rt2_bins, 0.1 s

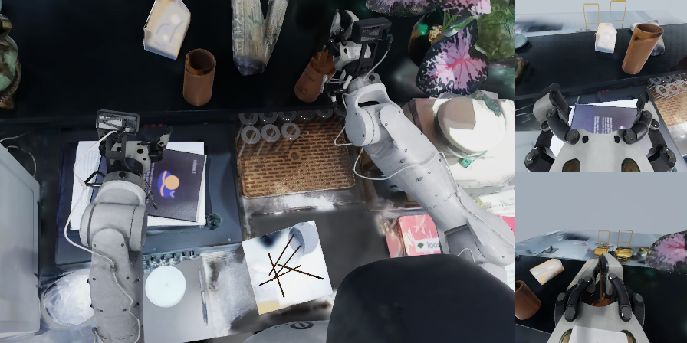R 723 -191 447, 97 18 15, 18 -98 0, 3. L 561 236 295, 95 -16 -27, -16 -99 2, 120. Camera 163 188 1072, 33 -23 -92, -13 -97 20

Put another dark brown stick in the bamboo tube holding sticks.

0 127 128 117 128 128 128 255 128 128 128 128 128 128 0
